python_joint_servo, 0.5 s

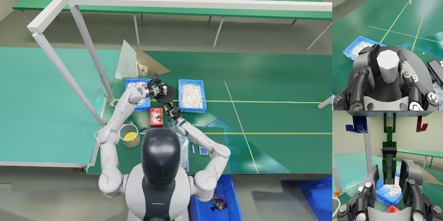R joints -19 -51 9 -88 -22 5 -31, 588 -32 438, 67 63 39, 68 -74 2, 37. L joints 0 -70 -42 -65 10 -27 -44, 608 -36 593, 41 -89 -21, -91 -42 0, 27. Camera -108 -20 1408, 55 -1 -84, 2 -100 2
right.servo_j([-0.327, -0.883, 0.165, -1.539, -0.385, 0.095, -0.534])
right.gripper.move(0.037)
left.servo_j([-0.004, -1.219, -0.738, -1.141, 0.181, -0.463, -0.775])
left.gripper.move(0.027)

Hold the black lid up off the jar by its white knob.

right.servo_j([-0.364, -0.741, 0.163, -1.690, -0.387, 0.111, -0.557])
right.gripper.move(0.038)
left.gripper.move(0.000)
